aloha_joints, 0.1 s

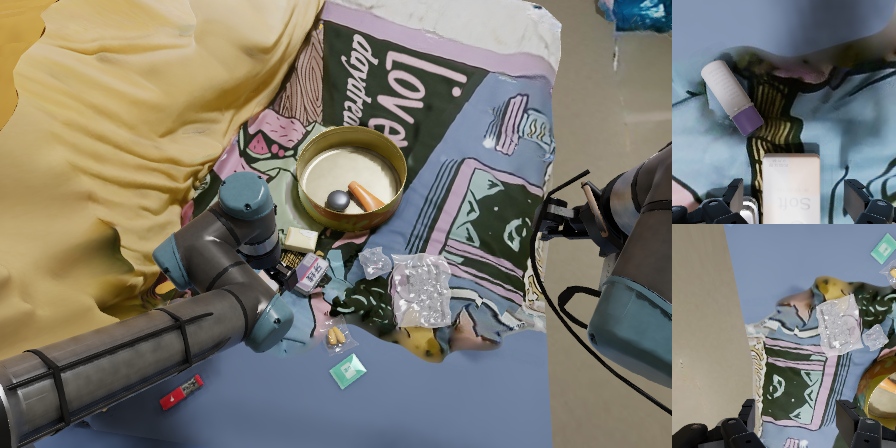R joints 68 -107 99 -101 -85 -13, 471 -328 387, 32 -4 -95, 14 99 1, 68. L joints 55 -75 116 -131 -88 -10, 496 130 36, 2 3 -100, 42 91 3, 82. Camera 140 -76 914, 49 9 -86, 18 -98 0
[0.958, -1.301, 2.017, -2.284, -1.539, -0.173, 0.94, 1.192, -1.861, 1.728, -1.756, -1.489, -0.229, 0.78]

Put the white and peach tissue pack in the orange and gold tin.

[0.958, -1.289, 2.024, -2.302, -1.541, -0.171, 0.94, 1.192, -1.861, 1.728, -1.756, -1.489, -0.229, 0.78]
